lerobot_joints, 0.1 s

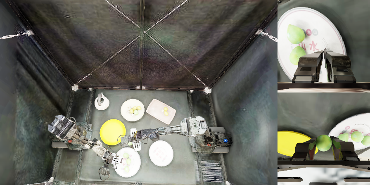R joints 3 25 4 10 34 -19, -49 67 74, -13 44 -89, -96 -27 1, 31. L joints -28 7 48 4 7 70, -172 143 17, -21 -41 -89, 17 88 -45, 0. Camera -233 1 1252, 45 1 -89, 3 -100 0
{"right_j1.pos": 2.8, "right_j2.pos": 25.0, "right_j3.pos": 3.8, "right_j4.pos": 9.8, "right_j5.pos": 33.8, "right_j6.pos": -18.9, "right_grip.pos": 59, "left_j1.pos": -27.9, "left_j2.pos": 7.2, "left_j3.pos": 48.4, "left_j4.pos": 4.2, "left_j5.pos": 6.6, "left_j6.pos": 69.6, "left_grip.pos": 0}

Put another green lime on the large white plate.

{"right_j1.pos": 8.1, "right_j2.pos": 23.8, "right_j3.pos": 5.4, "right_j4.pos": 4.6, "right_j5.pos": 32.1, "right_j6.pos": -9.2, "right_grip.pos": 0, "left_j1.pos": -27.9, "left_j2.pos": 7.8, "left_j3.pos": 48.7, "left_j4.pos": 4.3, "left_j5.pos": 7.5, "left_j6.pos": 69.6, "left_grip.pos": 0}
